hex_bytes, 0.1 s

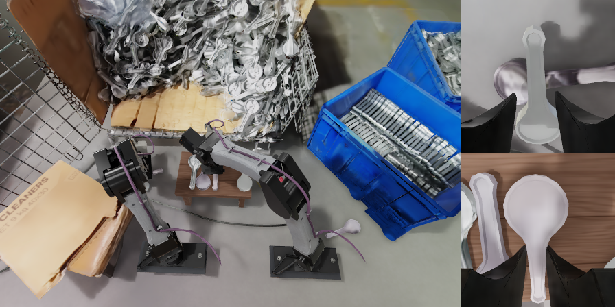R -55 831 420, 7 91 41, 100 -6 -4, 20. L -384 971 468, -26 85 46, 96 19 19, 43. Camera 1006, 0 86 51, 100 0 0

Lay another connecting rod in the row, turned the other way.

800800800800800800FFF800800800800800800816
